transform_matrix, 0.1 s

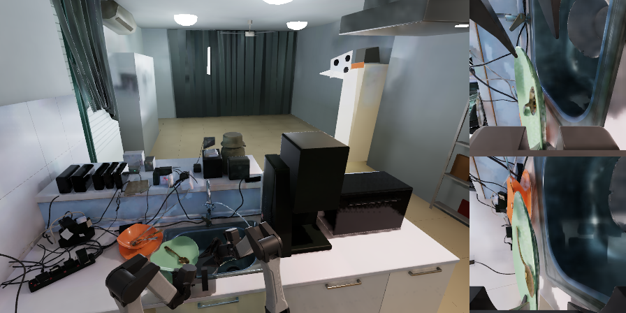R 360 18 86, 38 83 -40, -11 -39 -91, 46. L 321 143 88, 94 2 -35, -35 1 -94, 4. Camera -540 9 992, 91 -15 -38, -16 -99 0
right matrix: 0.919 -0.106 0.380 0.360 -0.390 -0.389 0.835 0.018 0.060 -0.915 -0.399 0.086; gripper: 0.046
left matrix: 0.014 -0.347 0.938 0.321 -1.000 0.007 0.018 0.143 -0.012 -0.938 -0.346 0.088; gripper: 0.004

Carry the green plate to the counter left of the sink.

right matrix: 0.907 -0.058 0.417 0.384 -0.406 -0.379 0.832 0.043 0.110 -0.924 -0.367 0.089
left matrix: 0.014 -0.347 0.938 0.322 -1.000 0.008 0.018 0.143 -0.014 -0.938 -0.347 0.088; gripper: 0.000
